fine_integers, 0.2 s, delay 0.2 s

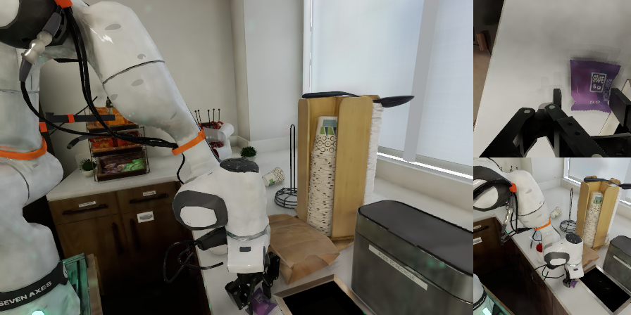R 407 -266 29, 9 1 -100, 99 4 10, 55. Camera 148 -605 496, 53 80 -27, 82 -57 -6
40658,-26556,2879,21278,22244,1131,5503

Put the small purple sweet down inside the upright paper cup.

41622,-26905,1382,21077,22175,1384,5502
